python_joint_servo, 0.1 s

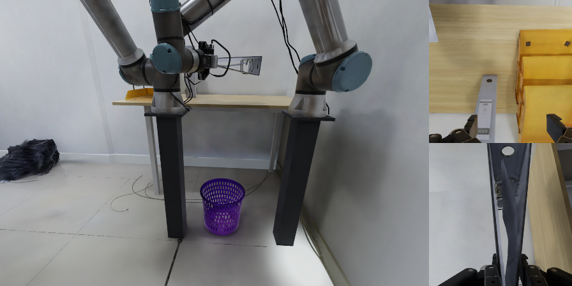R joints 191 -57 92 -30 -150 99, 14 116 207, 95 -31 5, 7 6 -100, 27. L joints 73 -127 112 -102 -81 -17, 367 376 421, 48 2 -87, -4 100 0, 87. Camera -804 40 149, 94 6 -35, 7 -100 1
right.servo_j([3.342, -0.995, 1.611, -0.518, -2.620, 1.732])
right.gripper.move(0.027)
left.servo_j([1.276, -2.218, 1.948, -1.780, -1.415, -0.292])
left.gripper.move(0.087)

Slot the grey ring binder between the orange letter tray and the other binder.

right.servo_j([3.342, -0.995, 1.610, -0.520, -2.618, 1.731])
right.gripper.move(0.000)
left.servo_j([1.251, -2.095, 1.876, -1.661, -1.476, -0.411])
left.gripper.move(0.088)
